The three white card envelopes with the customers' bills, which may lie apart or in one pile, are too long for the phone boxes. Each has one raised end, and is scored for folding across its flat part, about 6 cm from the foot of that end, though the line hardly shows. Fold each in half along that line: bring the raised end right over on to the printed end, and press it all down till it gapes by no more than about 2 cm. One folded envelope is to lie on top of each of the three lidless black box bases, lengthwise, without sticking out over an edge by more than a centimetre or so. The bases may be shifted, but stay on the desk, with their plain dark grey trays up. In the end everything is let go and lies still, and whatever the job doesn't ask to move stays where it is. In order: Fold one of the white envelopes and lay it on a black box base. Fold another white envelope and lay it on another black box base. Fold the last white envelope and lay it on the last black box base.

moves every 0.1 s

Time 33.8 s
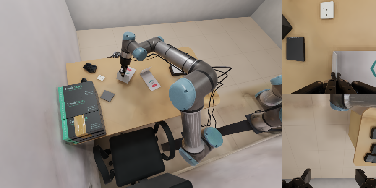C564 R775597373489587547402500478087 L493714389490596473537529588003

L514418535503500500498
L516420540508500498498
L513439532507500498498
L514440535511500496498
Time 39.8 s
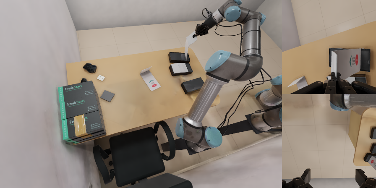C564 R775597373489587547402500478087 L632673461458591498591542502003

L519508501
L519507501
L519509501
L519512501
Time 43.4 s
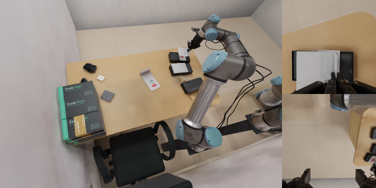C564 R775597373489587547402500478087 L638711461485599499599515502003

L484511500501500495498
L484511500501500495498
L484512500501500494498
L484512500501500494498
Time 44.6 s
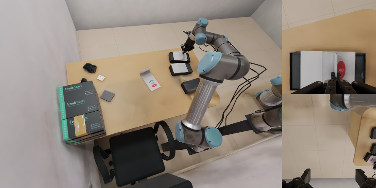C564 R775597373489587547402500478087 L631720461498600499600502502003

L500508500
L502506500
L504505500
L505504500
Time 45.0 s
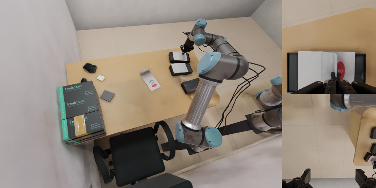C564 R775597373489587547402500478087 L631721461500600499600500502003

L505503500
L506502500
L505502501
L505502501
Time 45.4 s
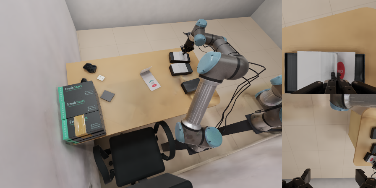C564 R775597373489587547402500478087 L633722460500600499600500502003

L505502501
L504502501
L504501501
L504501501
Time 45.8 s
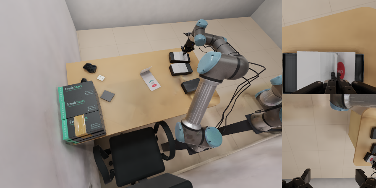C564 R775597373489587547402500478087 L633722461500600499600500502003

L504501501
L505501501
L505501500
L505501500
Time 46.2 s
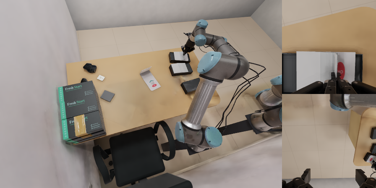C564 R775597373489587547402500478087 L634723461500600499600500502003

L504501500
L503501500
hold
hold
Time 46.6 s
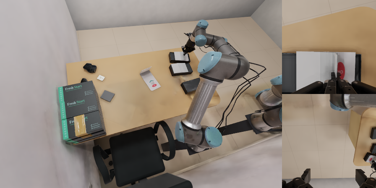C564 R775597373489587547402500478087 L635723461500600499600500502003

hold
hold
L499500500500500500528
L499500500500500500528
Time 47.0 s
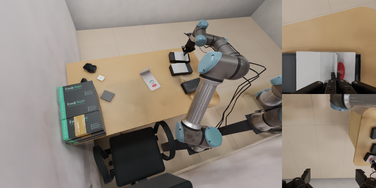C564 R775597373489587547402500478087 L636723461500600499600500502003

L499500500500500501528
L499500500500500501528
L499500500500500501514
hold
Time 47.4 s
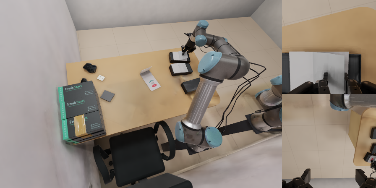C564 R775597373489587547402500478087 L635723461500600500600500502031

hold
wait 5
L505494501
L510488501
L517475501
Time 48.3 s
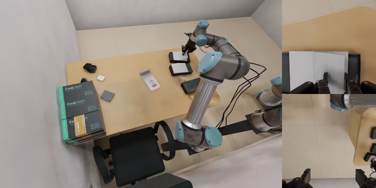C564 R775597373489587547402500478087 L636723460499600499600501502031

L522464502
L521448502
L518437502
L508427501
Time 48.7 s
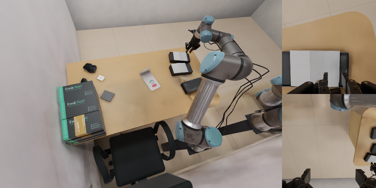C564 R775597373489587547402500478087 L641713461499600499600501502031

L499419500
L496435500
L495453500
L496471500
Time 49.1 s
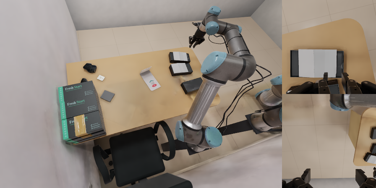C564 R775597373489587547402500478087 L641698461499600499600501502031

L497484500
L498490500
L499494500
L499497500
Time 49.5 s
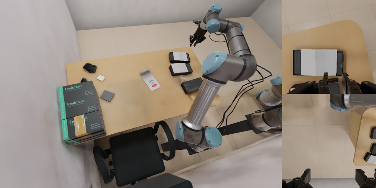C564 R775597373489587547402500478087 L640694461499600499600501502031

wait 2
L500502500
L501503501
L501503500
L501502500
L500502500
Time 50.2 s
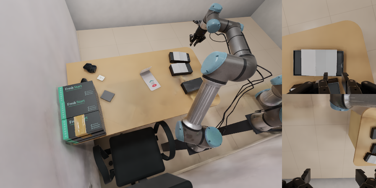C564 R775597373489587547402500478087 L640694461499600500600501502031

hold
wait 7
L498500500
L492501499501502499500
L482502497501505499500
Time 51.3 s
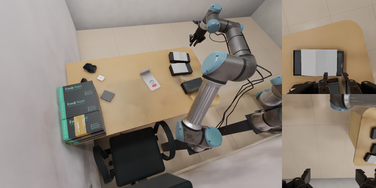C564 R775597373489587547402500478087 L640695461500600499600500502031

L470503495501508500500
L457503492501512500500
L445503489502515500500
L433505485502518500500
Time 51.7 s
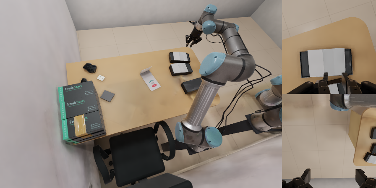C564 R775597373489587547402500478087 L631696459500600500600500493031

L423506480502521500500
L416507475502524500500
L410508470502526501500
L406509464502528501500
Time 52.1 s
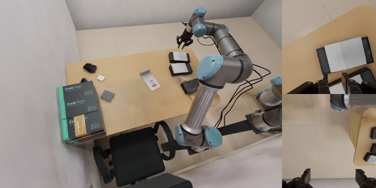C564 R775597373489587547402500478087 L611698454500600501596500474031

L403510459502529501500
L402511454502530502500
L402512449502530502500
L405512445502530502500
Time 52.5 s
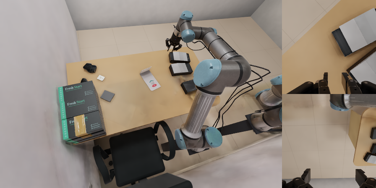C564 R775597373489587547402500478087 L587702445499600503587502451031

L409512441502530502500
L414512439502529502500
L420511438502528503500
L426511439502527503500
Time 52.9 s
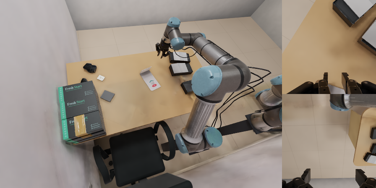C564 R775597373489587547402500478087 L566705431499600504572504431031

L434510441501525503500
L442509444501523503500
L450508449501520502500
L459506456501517502500
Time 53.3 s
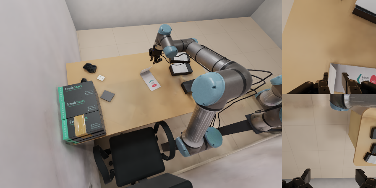C564 R775597373489587547402500478087 L551708418497600505557506418031

L468505464501513502500
L477503474500510501500
L485501483500506501500
L491499490500504501500
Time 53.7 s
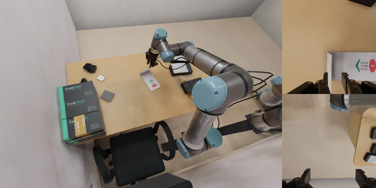C564 R775597373489587547402500478087 L545709411497600505550506413031

L495499494
L498498497
L499498498
L499498499
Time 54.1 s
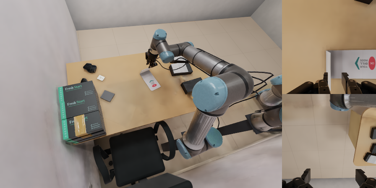C564 R775597373489587547402500478087 L544709410497600505548506413031

L499498499
hold
hold
hold
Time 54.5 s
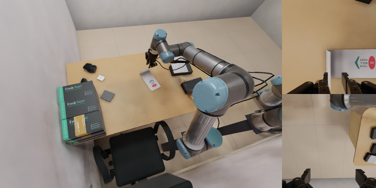C564 R775597373489587547402500478087 L544709410496600506548507413031

L499506501503499501500
L499512502506499503500
L498517503509499505500
L499515503507499504500
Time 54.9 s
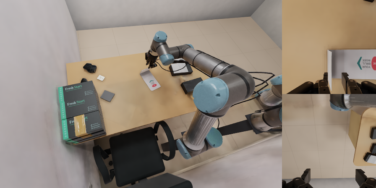C564 R775597373489587547402500478087 L543711410494599510549511413031

L499516503508499505500
L499516503508499505500
L499517503508499505500
L499517503508499505500
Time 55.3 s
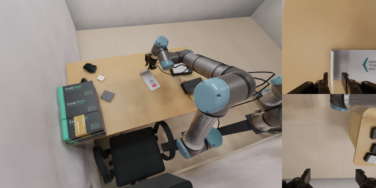C564 R775597373489587547402500478087 L543715411490598517549519415031

L499516504506499503500
L499515504504500502500
L500515503
L500515503
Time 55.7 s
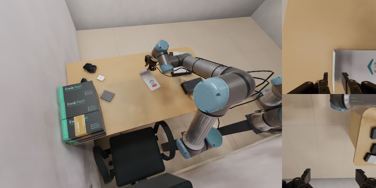C564 R775597373489587547402500478087 L542717412488597521549524416031

L500514502
L500513502
L500512502
L500512502
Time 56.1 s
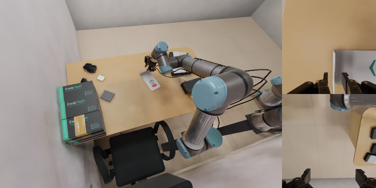C564 R775597373489587547402500478087 L542720412488597521548525416031

L500511502
L500510502
L500509502
L500508501
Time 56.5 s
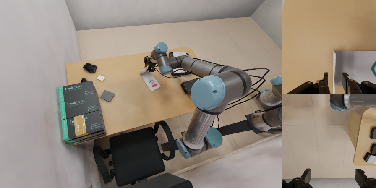C564 R775597373489587547402500478087 L542722413488597521548525416031

L500508501
L500507501
L500507501
L500507501
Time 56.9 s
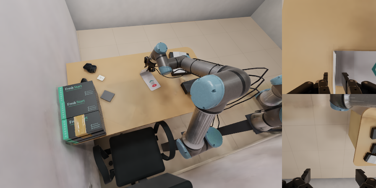C564 R775597373489587547402500478087 L542723413488597521548525416030

L500508501
L500508501
L500507501
L500507501
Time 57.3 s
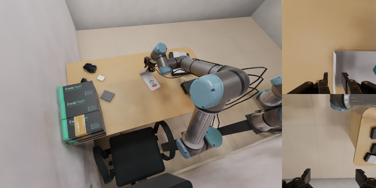C564 R775597373489587547402500478087 L542724413488597521548525416030

L500507500
L500507500
L500506500
L500505500
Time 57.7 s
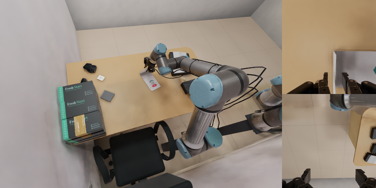C564 R775597373489587547402500478087 L541724413488597521548525416031

L500504500
L500504500
L500503500
L500502500
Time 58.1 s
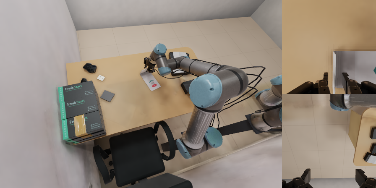C564 R775597373489587547402500478087 L541725413488597521548524416031

hold
hold
hold
L500499501500500500470
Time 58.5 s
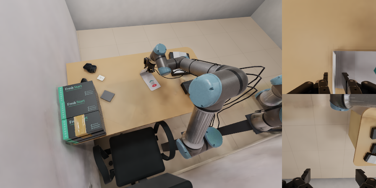C564 R775597373489587547402500478087 L541726413488597521548524416031

L500499500500500500470
L500500500500500500470
L501500500
L501500500500500500485
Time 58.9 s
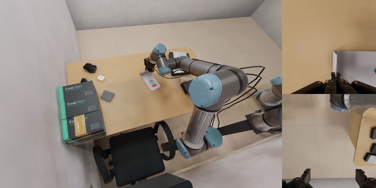C564 R775597373489587547402500478087 L541726413488597521548524416003

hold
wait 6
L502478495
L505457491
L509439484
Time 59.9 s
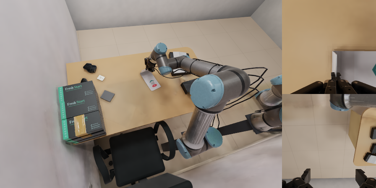C564 R775597373489587547402500478087 L542722412488597521548524416002

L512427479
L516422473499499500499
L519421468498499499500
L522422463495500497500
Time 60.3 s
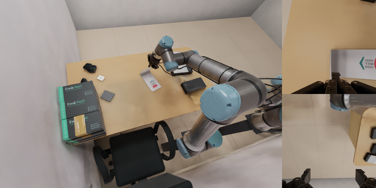C564 R775597373489587547402500478087 L546704406488597520549523416001

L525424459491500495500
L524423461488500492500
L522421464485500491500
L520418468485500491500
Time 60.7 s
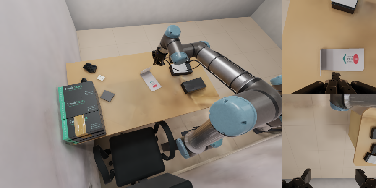C564 R775597373489587547402500478087 L551686397494599511550512414001

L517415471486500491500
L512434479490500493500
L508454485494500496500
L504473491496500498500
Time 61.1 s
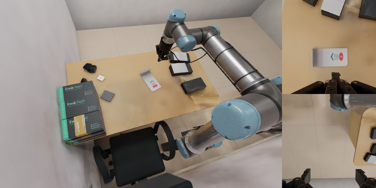C564 R775597373489587547402500478087 L554669392499600501550501413001

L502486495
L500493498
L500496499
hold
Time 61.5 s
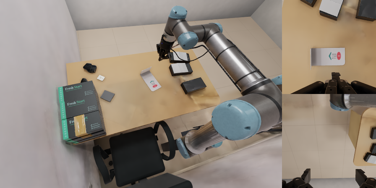C564 R775597373489587547402500478087 L555667391500600499550500413001

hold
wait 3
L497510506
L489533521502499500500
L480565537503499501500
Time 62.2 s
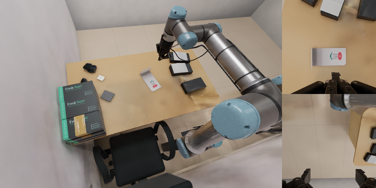C564 R775597373489587547402500478087 L554669393499600500550500413001

L471598550504499502500
L466619554505499503500
L473598542504499502500
L475595535503499502500
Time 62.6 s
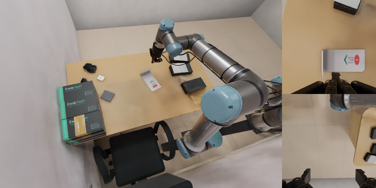C564 R775597373489587547402500478087 L547692405498600504551505414001

L481576524502499502500
L487554515
L492535508
L495520504
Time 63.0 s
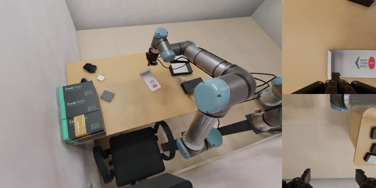C564 R775597373489587547402500478087 L544706410496600506551507414001

L497511501
L498506500
L499504499
hold
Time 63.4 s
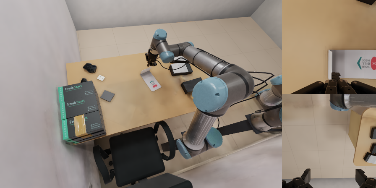C564 R775597373489587547402500478087 L543709410496600506551507414001

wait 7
L500498501
L500498501
hold
hold
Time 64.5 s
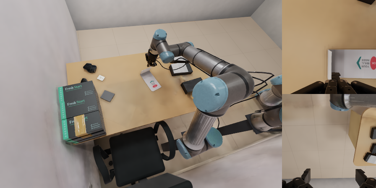C564 R775597373489587547402500478087 L543709410496600505551507414001

hold
hold
hold
L500506501502500501532
L499512502504500502532
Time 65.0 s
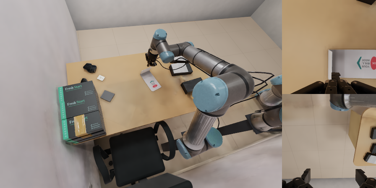C564 R775597373489587547402500478087 L543709410496600506551507414001

L499518502506500503532
L499521502506500504532
L499522502507500504517
L499521502506500504500
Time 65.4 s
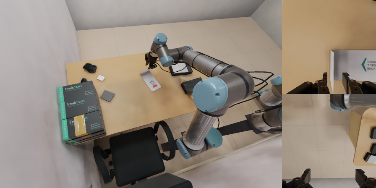C564 R775597373489587547402500478087 L543713411493599511551513415033

L499520502506500503500
L499515502504500503500
L499515501
L499515501
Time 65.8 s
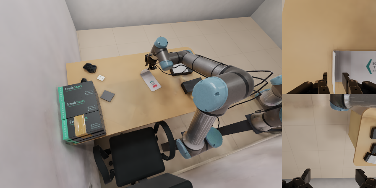C564 R775597373489587547402500478087 L543716412491598516550518416033

L499515501
L499515501
L499514501
L499513500
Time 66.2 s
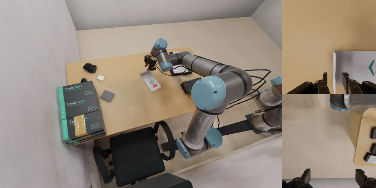C564 R775597373489587547402500478087 L542719412490598516550519416033

L499512500
L500512500
L500511500
L499511500
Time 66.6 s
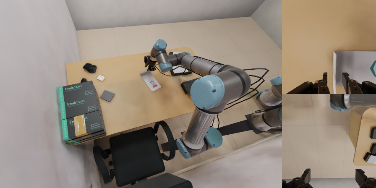C564 R775597373489587547402500478087 L542721412490598516550519416033

L499510500
L499509500
L500508499
L500508499
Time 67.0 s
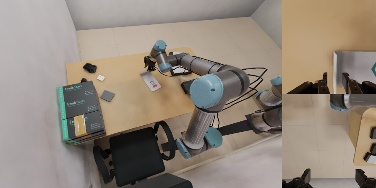C564 R775597373489587547402500478087 L542722413490598516550519416033

L500508499
L500508499
L499508499
L499508499
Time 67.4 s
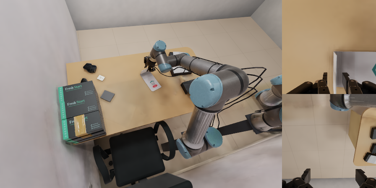C564 R775597373489587547402500478087 L542723413490598516550519416033

L499508499
L499508499
L499508499
L499507499
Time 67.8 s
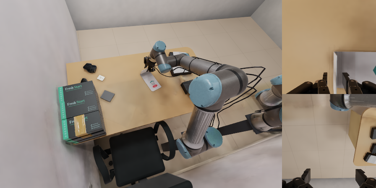C564 R775597373489587547402500478087 L542724413490598516550519416033

L499506499
L500505499
L500504499
L500504499
